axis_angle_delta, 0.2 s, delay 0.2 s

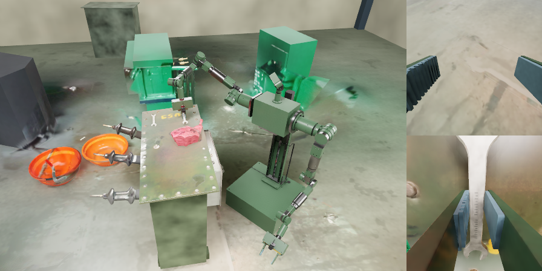R 434 -568 32, -5 5 -100, 80 -59 -7, 17. L 641 404 -550, 76 1 -65, -2 -100 -4, 86. Base. Head -43 36. Camera 1684 812 1218, -59 -55 -59, -69 73 0

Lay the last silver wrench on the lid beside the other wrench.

right position: 6.9 -7.9 -0.2; rotation: 0.63 0.09 -0.77 0.8; gripper: 0.0
left position: 0.0 0.0 0.0; rotation: 0.92 0.10 -0.37 0.1
base: 0.0 0.0 0.0
head: 0.1 -0.1
